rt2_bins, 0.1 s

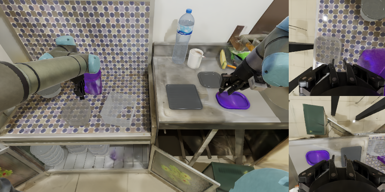R 516 -287 309, 19 17 -97, -12 98 15, 36. L 546 414 121, -13 -4 -99, 96 26 -14, 34. Camera 3 -8 773, 67 9 -73, 15 -99 2

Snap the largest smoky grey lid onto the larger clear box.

0 141 136 117 131 136 132 153 130 106 132 126 130 146 152
